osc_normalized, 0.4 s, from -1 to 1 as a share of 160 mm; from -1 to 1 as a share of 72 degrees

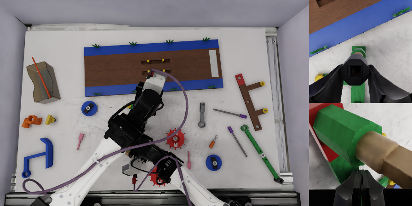R 286 68 28, 23 65 -72, 38 62 68, 2. L 428 4 135, 66 -24 -71, -35 -94 -1, 26. Camera 310 -6 841, 13 -1 -99, 0 -100 1

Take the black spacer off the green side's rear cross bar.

[0.000, -0.002, 0.000, 0.000, 0.000, 0.000, 0.95, 0.002, -0.003, 0.146, -0.001, -0.004, -0.004, 0.67]
